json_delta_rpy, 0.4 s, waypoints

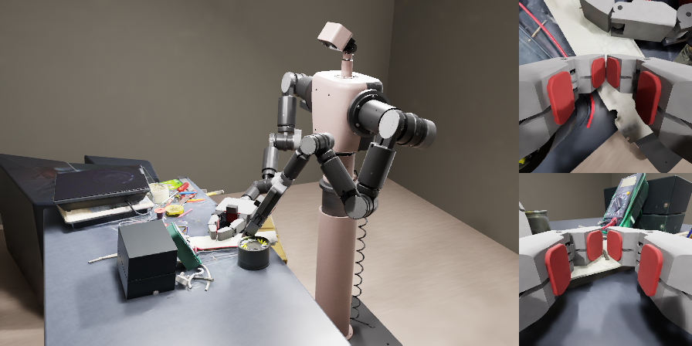R 552 141 37, 64 77 -5, 77 -64 -3, 12. L 454 181 31, 38 -34 -86, -67 -74 0, 13. Camera 956 1674 845, -32 -88 -34, -94 35 0

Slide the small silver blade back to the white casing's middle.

{"right": {"position": {"x": -11.5, "y": 4.3, "z": -0.2}, "rotation": {"roll": -0.3, "pitch": -0.2, "yaw": 0.0}}, "left": {"position": {"x": 0.0, "y": 0.1, "z": 0.0}, "rotation": {"roll": 0.0, "pitch": 0.0, "yaw": 0.1}}}
